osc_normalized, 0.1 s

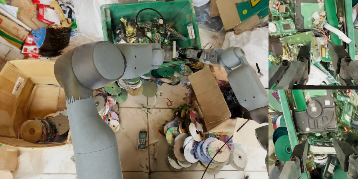R 707 -156 310, 49 55 -67, 83 -7 55, 42. L 677 32 345, 56 -11 -82, -83 2 -56, 27. Camera 148 196 1158, 37 -9 -92, -4 -100 9

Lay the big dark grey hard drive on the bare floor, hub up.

[0.026, 0.014, -0.047, -0.018, 0.001, 0.016, 0.18, 0.026, 0.001, -0.051, -0.013, 0.000, 0.016, 0.49]
